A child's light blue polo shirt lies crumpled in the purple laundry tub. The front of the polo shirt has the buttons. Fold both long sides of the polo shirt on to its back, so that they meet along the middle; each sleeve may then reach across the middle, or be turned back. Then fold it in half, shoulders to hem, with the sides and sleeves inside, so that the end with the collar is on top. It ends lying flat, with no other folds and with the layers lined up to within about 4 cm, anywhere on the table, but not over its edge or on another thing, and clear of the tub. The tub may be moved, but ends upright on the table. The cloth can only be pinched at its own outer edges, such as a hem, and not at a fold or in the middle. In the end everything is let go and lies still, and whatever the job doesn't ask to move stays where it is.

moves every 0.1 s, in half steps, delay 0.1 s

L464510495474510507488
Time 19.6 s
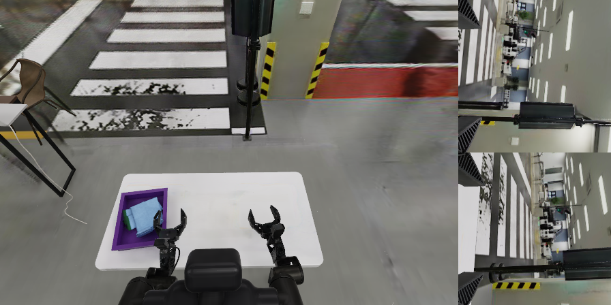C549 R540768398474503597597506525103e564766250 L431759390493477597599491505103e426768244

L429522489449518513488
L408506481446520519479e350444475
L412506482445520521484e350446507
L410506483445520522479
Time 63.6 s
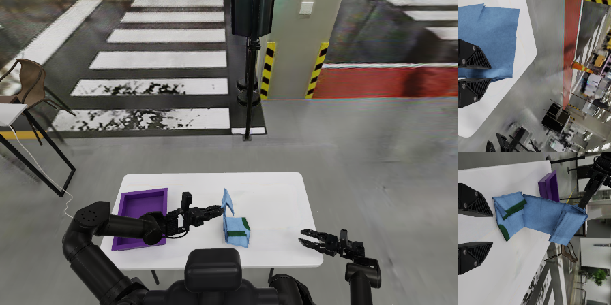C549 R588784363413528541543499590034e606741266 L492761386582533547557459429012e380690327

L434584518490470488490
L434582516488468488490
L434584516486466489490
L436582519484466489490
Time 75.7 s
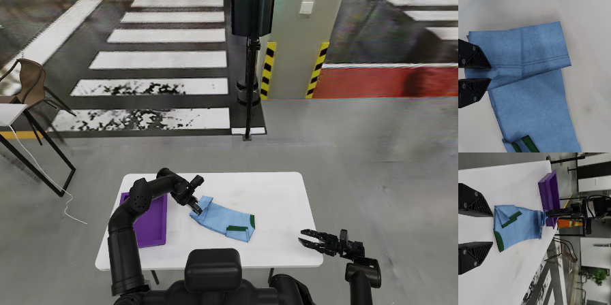C549 R588784363413528541543499590034e606741266 L460802401524597500579481441012e415689347

L503426505505534515490e521454496
L502430502509540518490e518456493
L513432498509544516490
L510432500509546516490
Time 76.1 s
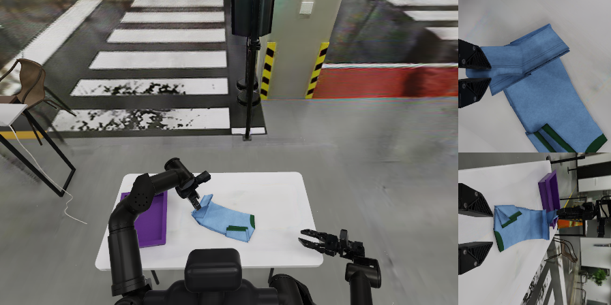C549 R588784363413528541543499590034e606741266 L460788402513599499562492422012e419680346

L506436499512546514490
L506438499512546514490
L507438497510546514490e495460481
L506438499510546514490e489462480
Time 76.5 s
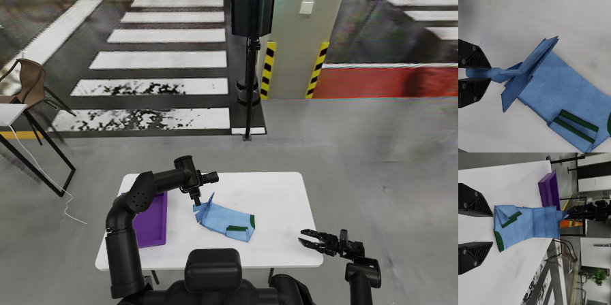C549 R588784363413528541543499590034e606741266 L461774402502600505532504405012e422668342

L509438496508546510490
L511438498510548510490
L504438499510548512490
L505436497508548512490
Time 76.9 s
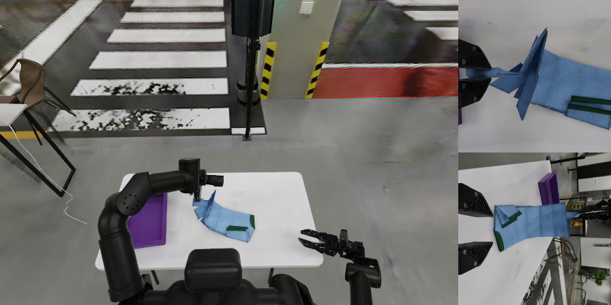C549 R588784363413528541543499590034e606741266 L463761401497599512498512401012e420660337

L504434499506546509490e474470473
L504436499506546509490e470478474
L511434496504548509490
L513430496504548509490
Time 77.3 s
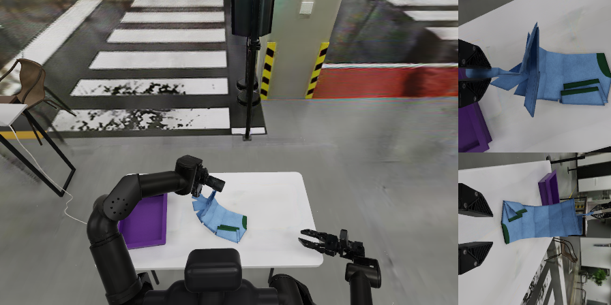C549 R588784363413528541543499590034e606741266 L464748401494598518462515409012e416653332

L508426499505544507490
L508426499505540507490
L512420502508536503490
L514416501508536501490e477490482
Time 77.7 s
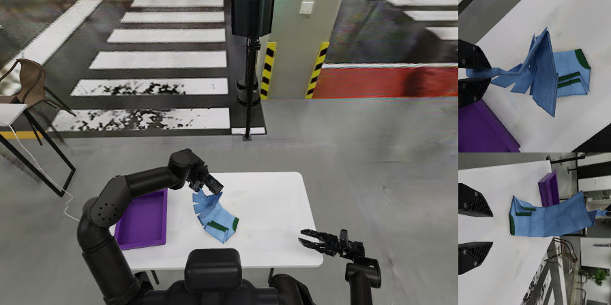C549 R588784363413528541543499590034e606741266 L467733399496597522435514426012e413648326

L514410499508532499490
L520408500507530497490
L522404500509526498490
L520402500509520496490
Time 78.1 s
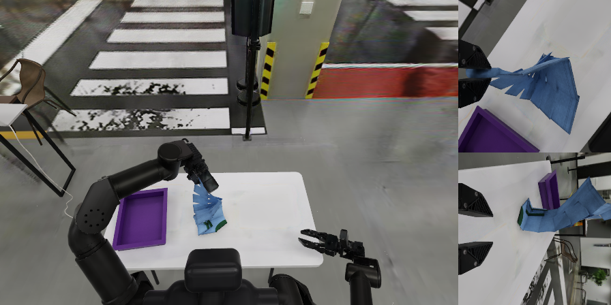C549 R588784363413528541543499590034e606741266 L470715398502596527419517444012e409646322

L527404497509516496490
L533408496507514493490
L540414491507512493490
L542416491507510493490
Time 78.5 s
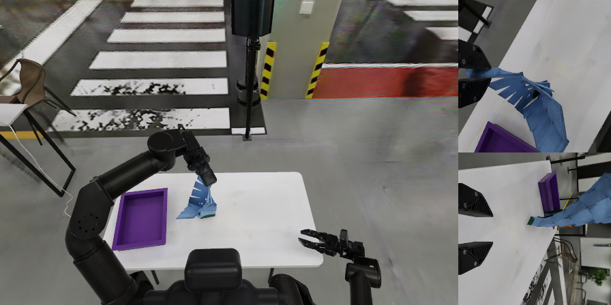C549 R588784363413528541543499590034e606741266 L476697397509595531414523454012e410644320

L551430489505508493490
L557446488505504493490
L545456488505504495490
L530458491505504495490
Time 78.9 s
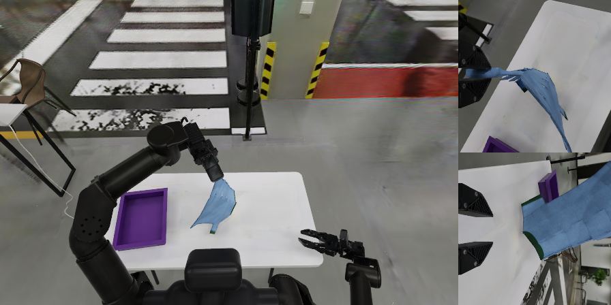C549 R588784363413528541543499590034e606741266 L486684395515593534413529459012e414641319

L525462494
L530468493502502498490
L540484491
L547498488
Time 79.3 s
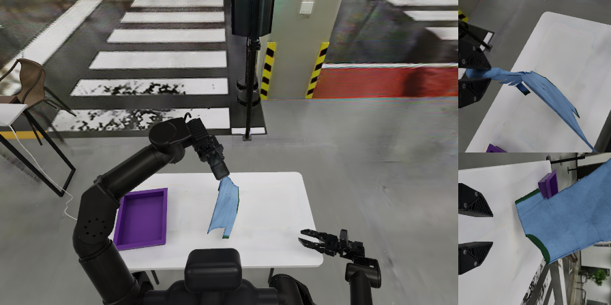C549 R588784363413528541543499590034e606741266 L492677393518592536414532461012e418640318

L532504492
L511500498
hold
hold
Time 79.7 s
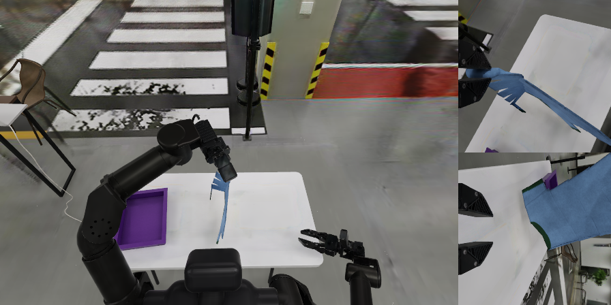C549 R588784363413528541543499590034e606741266 L497677392518592536413532461012e421639318

hold
hold
hold
hold
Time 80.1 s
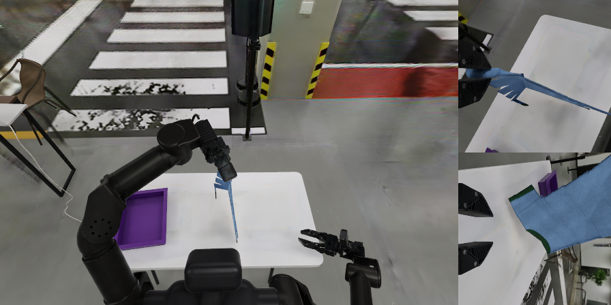C549 R588784363413528541543499590034e606741266 L497677392518592536414532461012e421639318

hold
hold
hold
hold
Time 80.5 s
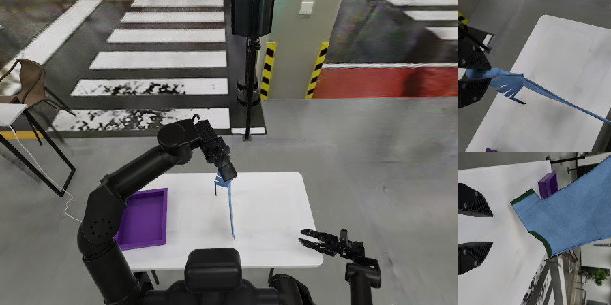C549 R588784363413528541543499590034e606741266 L497677392518592536413532461012e421639318

hold
hold
hold
hold
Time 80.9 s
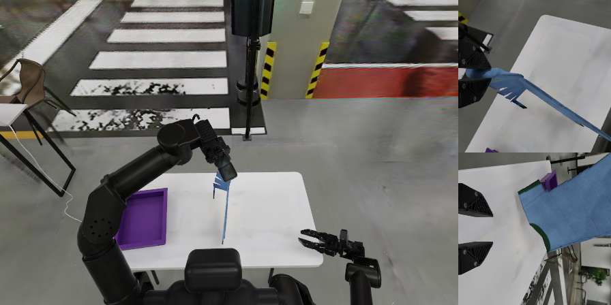C549 R588784363413528541543499590034e606741266 L497677392518592536413532461012e421639318

hold
hold
hold
hold
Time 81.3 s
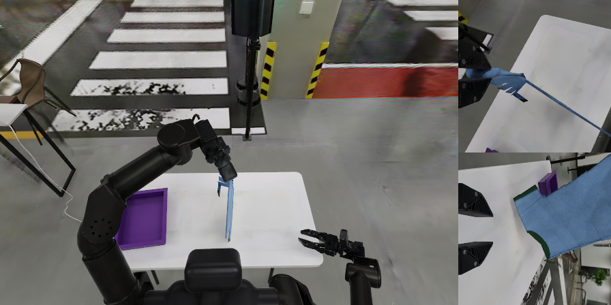C549 R588784363413528541543499590034e606741266 L497677392518592536413532461012e421639318

hold
hold
hold
hold
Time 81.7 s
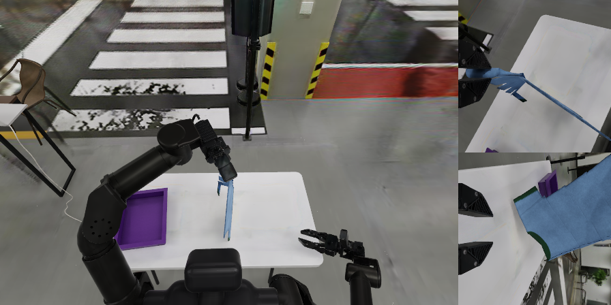C549 R588784363413528541543499590034e606741266 L497677392518592536413532461012e421639318

hold
hold
hold
hold
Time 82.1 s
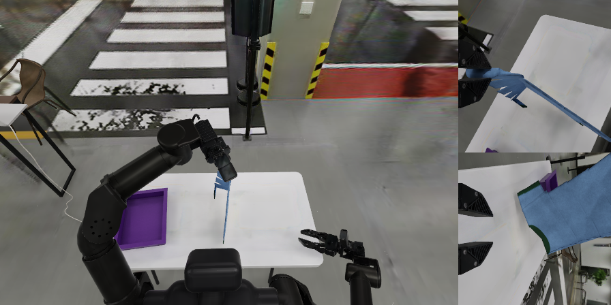C549 R588784363413528541543499590034e606741266 L497677392518592536413532461012e421639318

hold
hold
hold
hold
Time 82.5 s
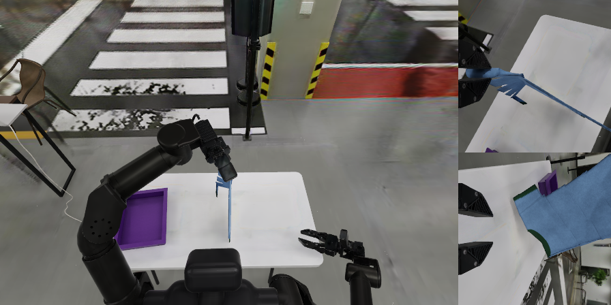C549 R588784363413528541543499590034e607740265 L497677392518592536413532461012e421639318

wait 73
R455508510481508492500 L475522502
R411516522464514487500 L453542502
R384514513458510484500 L432550504
R382514511458512486500 L429550501
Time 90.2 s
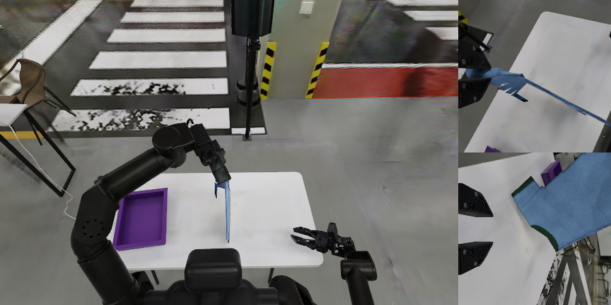C549 R577786368419541543551512585034e609734262 L491682392518591536413532462012e415640317

R382512513460512487500 L422554502500500498490
R383512515460512485500 L418556503
R383510517460512485500 L412562502501498496490
R384508521462512487500 L412566502503500492490
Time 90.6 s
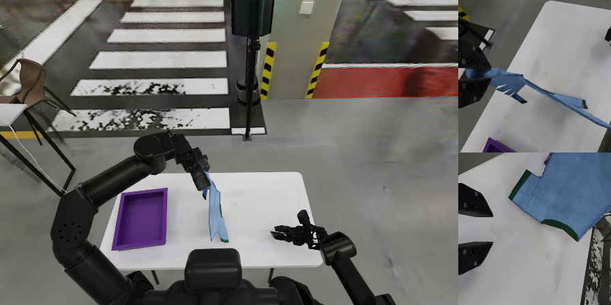C549 R554791371430561537564531570034e614727270 L474693394519591537414534462012e400645314

R396508524466512488500 L413570500503500492490
R434500516479504490500 L450544497
R423498522475506491500e445576598 L450544497501500494490
R401508529464514487500e413590632 L431558502505502493490
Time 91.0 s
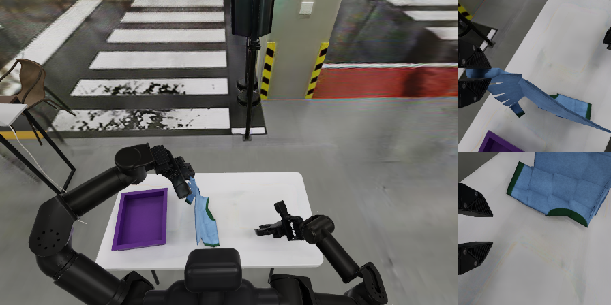C549 R537794374439575526573540555034e612730291 L460704394523589539416539463011e386653310

R373496536463512491500 L412578502504498491490
R379504537460514487500e411514644 L419578499502500490490
R372512531454516483500e405492643 L419578499502500490490
R417508521470508488500e436488592 L453548500
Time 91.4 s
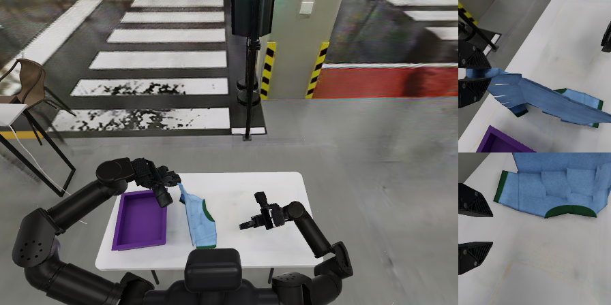C549 R516796379447584511581547535034e597740313 L443718396529586543418545465011e374664304

R472504509491500494500 L489518496
R503502505
hold
hold
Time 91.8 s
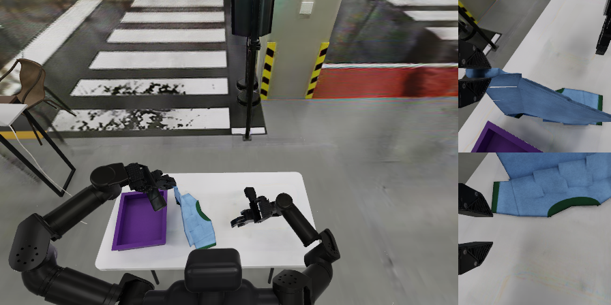C549 R509797380450587504584546529034e590739323 L439723395530585543419546464011e370668302

hold
hold
hold
hold
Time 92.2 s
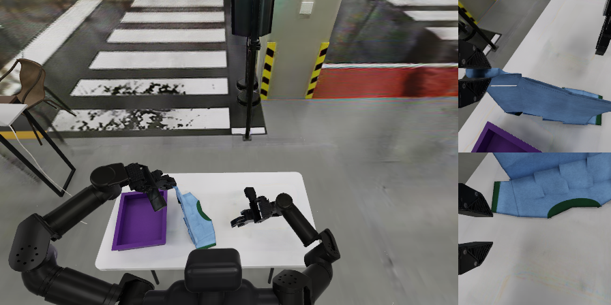C549 R509797380451587504584546529034e590739323 L439723395530585543419547464011e370668302

hold
hold
hold
hold
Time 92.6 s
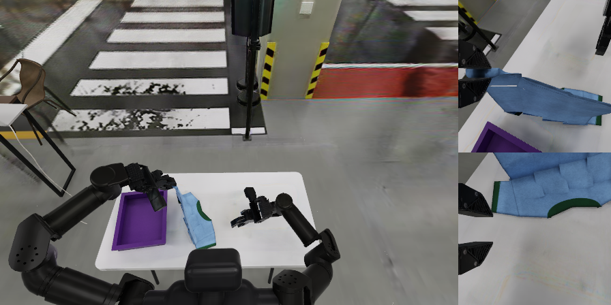C549 R509797380451587504584546529034e590739323 L439723395530585543419547464011e370668302

hold
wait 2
R479520494497502493500
R458540486495504485500
R451534481496500489500
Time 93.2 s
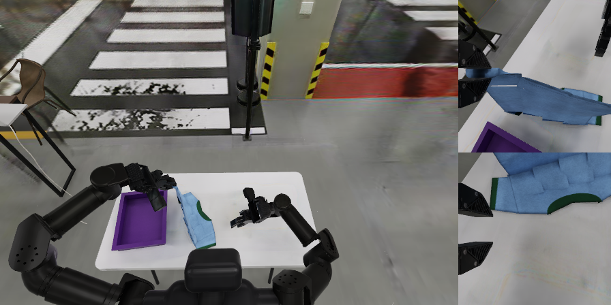C549 R508800380455589504586543527034e588740324 L439723395530585543419547464011e370668302

R452532483496500489500
R452542485495502485500
R453536481494500489500
R456534484494500489500
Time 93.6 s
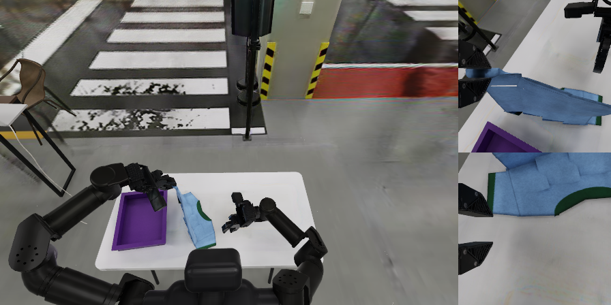C549 R498808376463593501590535524034e580744327 L439723395530585543419547464011e370668302

R457536488496502487500
R454534485496502487500
R475518491497502493500
R479514494497500495500e485494514
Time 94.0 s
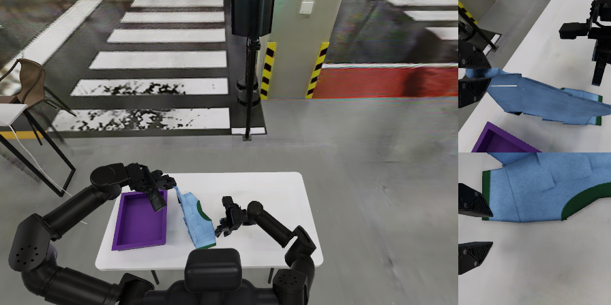C549 R490815373472596499594528522034e571747330 L439723395530585543419547464011e370668302

R480518496497502493500e483492517
R477516494499500494500
R483512495
R486510499499500496500
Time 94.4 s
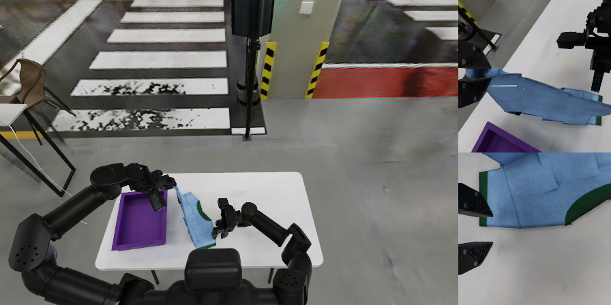C549 R487818372475597498595524521034e568747331 L439723395530585543419547464011e370668302

R488510498
R486508497499500496500e492488513
R488508498e491486515
R488508500501500496500
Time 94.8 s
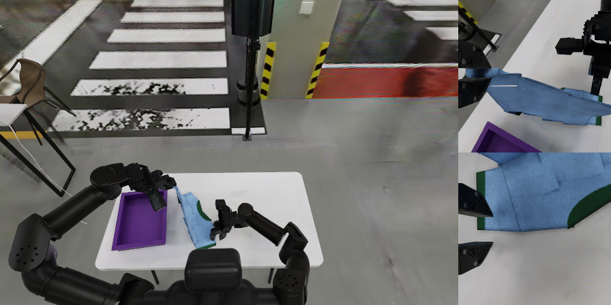C549 R485820371478598497595522520034e566746333 L439723395530585543419547464011e370668302

R492504501
R496500501
hold
hold
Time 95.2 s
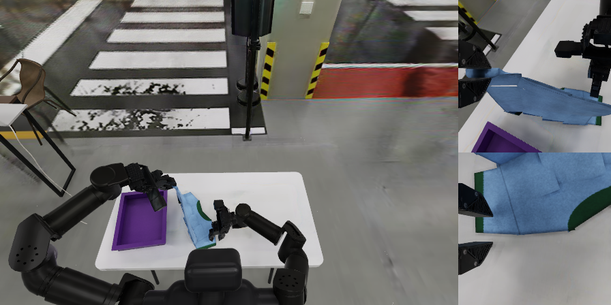C549 R484821371480598497596521520034e565746334 L439723395530585543419547464011e370668302

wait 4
R500506498500504500500
R500512498500508500500
R501512494500508500500
R503512494
R503514494e506494503
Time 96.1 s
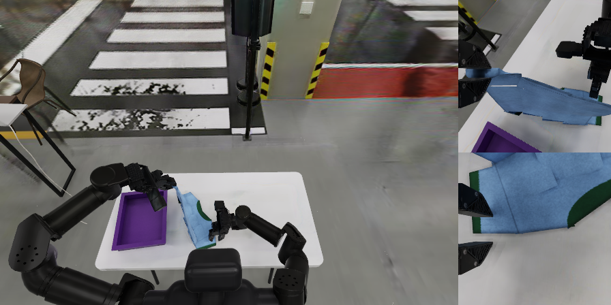C549 R483822371480598498597520516034e565747333 L439723395530585543419547464012e370668302

R501512496e505490505
R502510498
R500510498
R502512500
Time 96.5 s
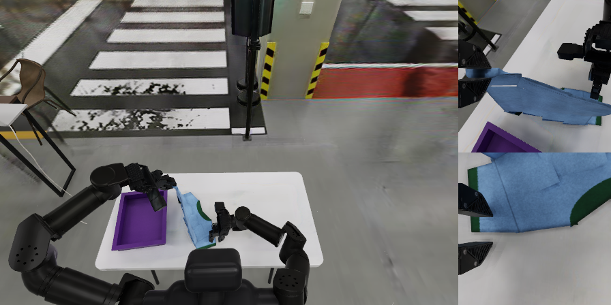C549 R484825371480598498597520515034e565746333 L439723395530585543419547464012e370668302

R500512498
R501512496
R499512496
R500500500
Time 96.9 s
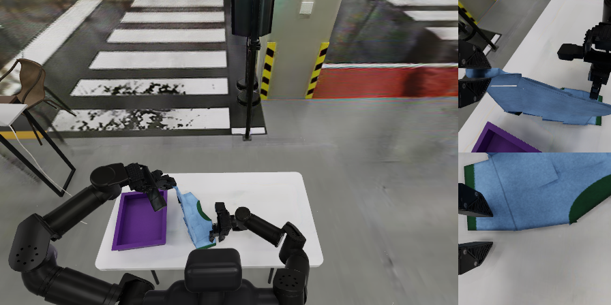C549 R484826371479598499597521515034e565746333 L439723395530585543419547464012e370668302

R500500500
hold
hold
R500502498502500500466
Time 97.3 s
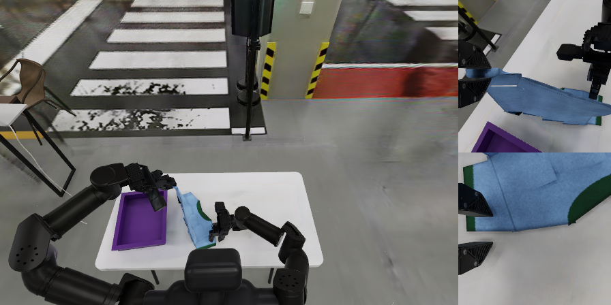C549 R483826372479598498597521515034e565746333 L439723395530585543419547464012e370668302

R500502498502500500466
R501500496500500500477
R502500500500500500488
R502500500500500500488
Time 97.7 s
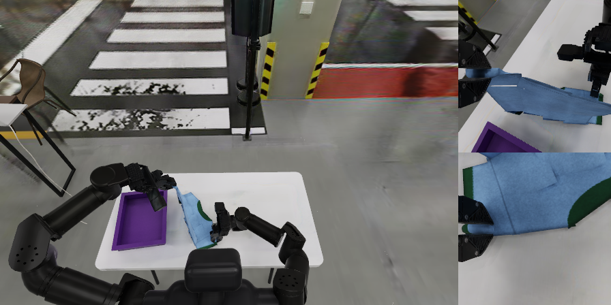C549 R483826371479598499597520516013e565746333 L439723395530585543419547464012e370668302

R500500500500500500488
R500492500
R500484500
R500486502
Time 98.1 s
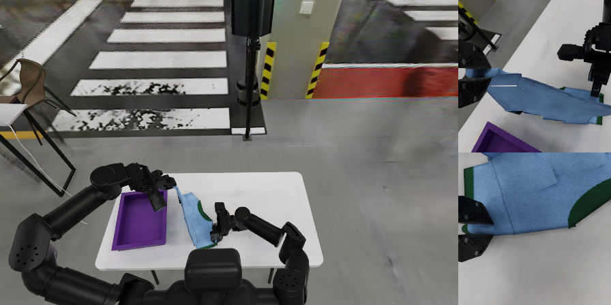C549 R484825371480598498597520516012e565746333 L439723395530585543419547464012e370668302

R499494504
hold
hold
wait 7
R541496489 L506522499497500508490
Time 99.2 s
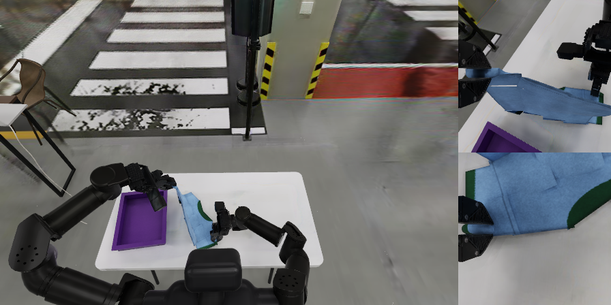C549 R483824371480598499597520516012e567746332 L439723395530585543419547464012e371668302

R582492476 L514546501495502517490
R603496468498502500490 L517562497492504519490
R598496465 L517562497491504517490
R600496467498500502490 L516562499493502515490
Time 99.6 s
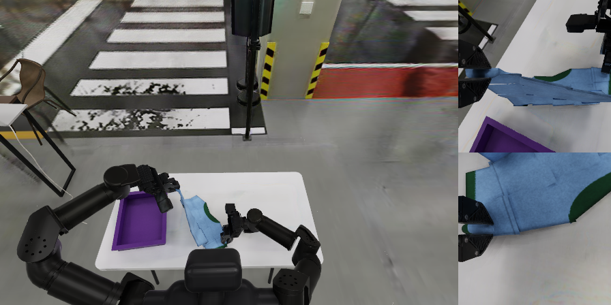C549 R500823367480598499597520515012e580744327 L442731395522589540414537465011e374665307

R601496470 L516562499496502513490
R603498472498502500490 L517564497496502509490
R600500474 L519564497497502506490
R602502476 L519568497
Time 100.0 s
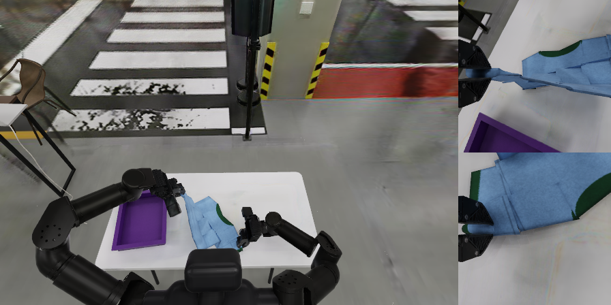C549 R523822361479598498597521514012e597737317 L446744396516591538411530465011e380664314

R604502478500502500490 L521572498497502506490
R605502483 L521576496497502506490
R606502485 L523578494
R605500491498504500490 L523586494494502501490
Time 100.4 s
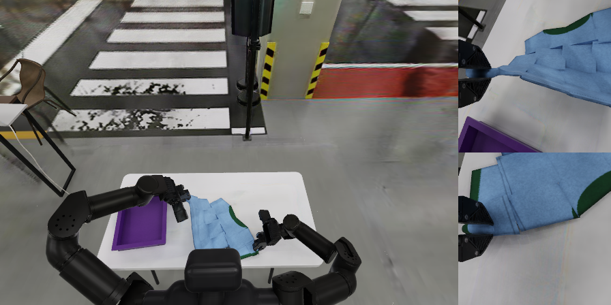C549 R541822358478598498597522513012e606729309 L450756396514592537410528466011e383666320

R609500494 L525590494494502501490
R608502499 L525596498492500501490
R607502503500504498490e516480477 L527602495490500500490
R604500511e511486484 L529608497490502498490
